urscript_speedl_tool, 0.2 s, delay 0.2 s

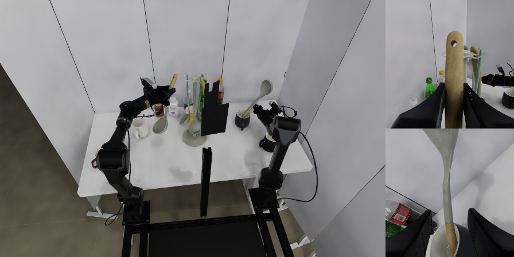R 371 899 1037, -13 25 96, 71 70 -8, 43. L -99 652 889, 76 -1 64, 64 5 -76, 21. Camera 1044, 0 71 70, 100 0 0

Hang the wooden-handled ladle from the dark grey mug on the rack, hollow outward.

speedl(in_tool([-0.003, -0.003, -0.001, 0.00, -0.02, -0.01]), a=5) # right
rq_move(142) # right
speedl(in_tool([0.003, 0.004, -0.005, 0.02, 0.02, 0.01]), a=5) # left
rq_move(255) # left
